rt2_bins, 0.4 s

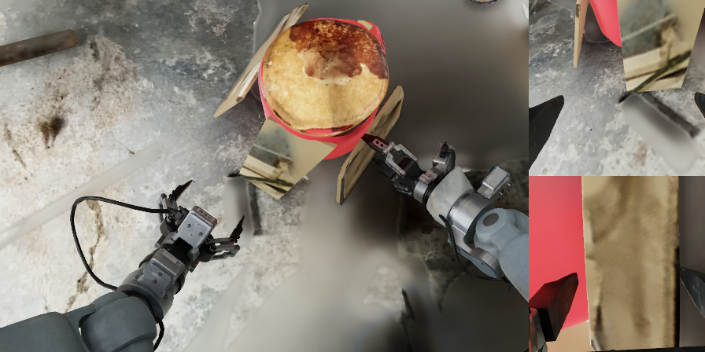R 489 -99 41, 56 72 -41, -20 -36 -91, 82. L 347 147 129, 78 -30 -56, -46 -87 -16, 100. Camera 111 44 1199, 25 3 -97, 11 -99 0

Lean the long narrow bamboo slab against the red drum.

0 126 121 131 128 127 129 39 128 128 128 128 128 128 0
